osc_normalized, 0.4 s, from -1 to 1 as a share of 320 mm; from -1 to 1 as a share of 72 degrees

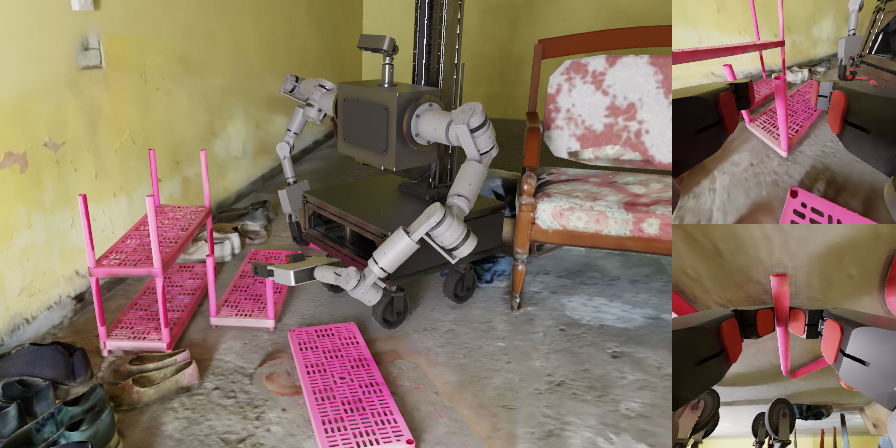R -53 -606 28, -13 26 -96, -91 -41 1, 3. L 424 -43 254, 0 -96 -26, -100 2 -9, 106. Camera 1239 1547 1042, -52 -78 -34, -83 56 0

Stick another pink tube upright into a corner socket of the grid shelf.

[-0.007, -0.006, 0.148, -0.004, 0.003, -0.003, 1.00, 0.000, 0.000, 0.000, 0.000, 0.000, 0.000, -1.00]
